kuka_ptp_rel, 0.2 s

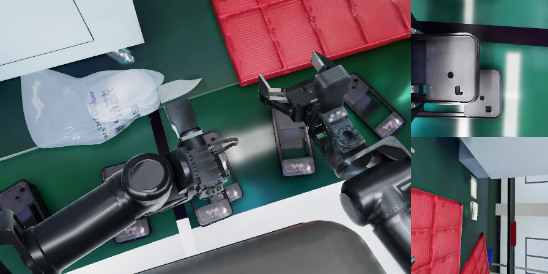R joints 21 -22 7 -108 -18 7 -5, 459 -243 160, 96 14 -25, 15 -99 0, 107. L joints -33 17 -74 -89 124 17 83, 291 -34 52, 0 0 -100, 9 -100 0, 73. Camera 145 0 907, 27 -8 -96, -27 -96 0

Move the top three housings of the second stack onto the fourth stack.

L: PTP_REL {A1 -1.54, A2 -1.31, A3 -2.42, A4 1.38, A5 1.18, A6 -1.90, A7 -1.03}
L: GRIP(51.4)
